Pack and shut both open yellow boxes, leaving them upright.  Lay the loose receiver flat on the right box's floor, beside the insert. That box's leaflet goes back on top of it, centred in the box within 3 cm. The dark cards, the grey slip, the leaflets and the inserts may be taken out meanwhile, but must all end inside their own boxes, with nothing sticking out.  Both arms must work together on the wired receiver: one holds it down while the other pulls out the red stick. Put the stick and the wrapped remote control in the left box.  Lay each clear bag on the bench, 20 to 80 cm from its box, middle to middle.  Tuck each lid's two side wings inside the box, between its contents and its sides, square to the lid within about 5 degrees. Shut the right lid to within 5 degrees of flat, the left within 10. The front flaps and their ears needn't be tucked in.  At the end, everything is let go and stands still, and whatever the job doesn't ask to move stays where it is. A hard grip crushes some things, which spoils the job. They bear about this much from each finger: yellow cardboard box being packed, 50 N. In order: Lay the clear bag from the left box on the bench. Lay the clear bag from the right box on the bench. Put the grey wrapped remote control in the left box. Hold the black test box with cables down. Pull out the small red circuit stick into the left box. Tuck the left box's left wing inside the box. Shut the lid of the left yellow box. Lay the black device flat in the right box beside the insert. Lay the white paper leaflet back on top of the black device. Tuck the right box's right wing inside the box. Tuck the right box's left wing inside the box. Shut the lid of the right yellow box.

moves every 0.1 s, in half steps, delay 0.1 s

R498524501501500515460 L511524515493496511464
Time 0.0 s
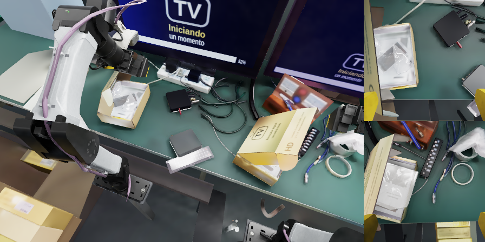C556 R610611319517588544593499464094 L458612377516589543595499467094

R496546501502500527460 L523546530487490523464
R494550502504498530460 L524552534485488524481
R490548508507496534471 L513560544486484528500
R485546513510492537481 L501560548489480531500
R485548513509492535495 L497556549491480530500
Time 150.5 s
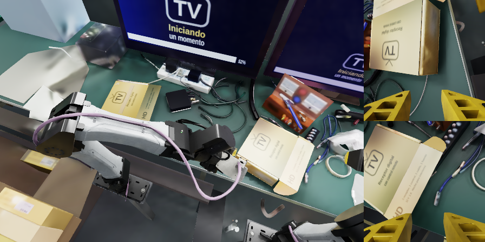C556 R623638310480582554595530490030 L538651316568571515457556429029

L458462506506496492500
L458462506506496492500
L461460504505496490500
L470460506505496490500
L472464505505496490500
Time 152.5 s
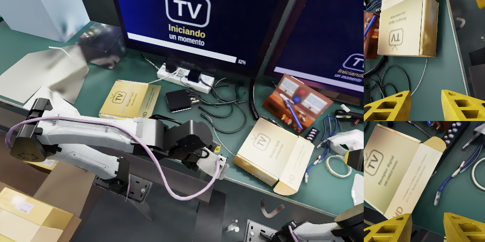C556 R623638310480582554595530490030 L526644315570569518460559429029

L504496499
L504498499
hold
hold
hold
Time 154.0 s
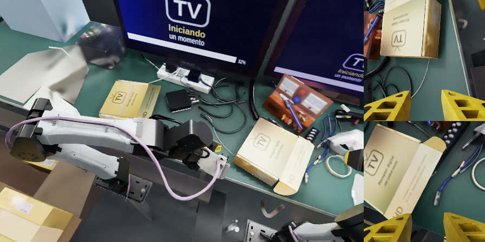C556 R623638310480582554595530490030 L526643316571568519461560430029

hold
hold
hold
hold
hold
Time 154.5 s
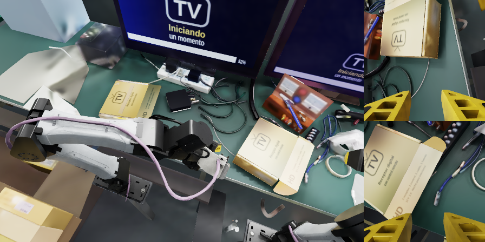C556 R623638310480582554595530490030 L526643316571568519461560430029

done
